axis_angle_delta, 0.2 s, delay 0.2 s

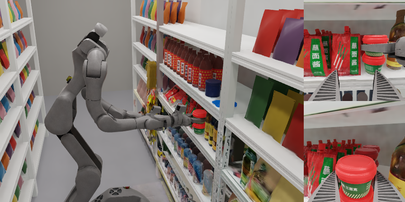R 634 59 111, 86 49 -16, 49 -87 0, 95. L 516 122 59, 98 9 -16, 9 -100 -1, 93. Base. Camera 153 -1653 864, 9 93 -34, 100 -10 0

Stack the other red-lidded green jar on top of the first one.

right position: -0.7 -0.3 0.4; rotation: -0.03 -1.00 0.00 0.2; gripper: 9.5
left position: 0.0 0.0 0.0; rotation: -0.30 -0.94 -0.16 0.1; gripper: 9.4
base: 0.0 0.0 0.0
